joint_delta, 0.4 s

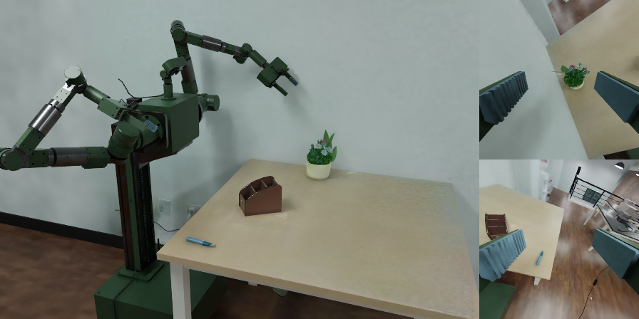R joints 149 26 -55 -127 127 94 28, 182 -471 433, 91 0 -42, 14 -94 31, 86. L joints 89 -110 -62 -118 -64 -37 -86, 455 370 431, 78 1 -63, -31 -86 -40, 86. Camera 946 -1674 827, -32 88 -34, 94 34 0

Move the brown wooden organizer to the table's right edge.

R362584517572513472383500
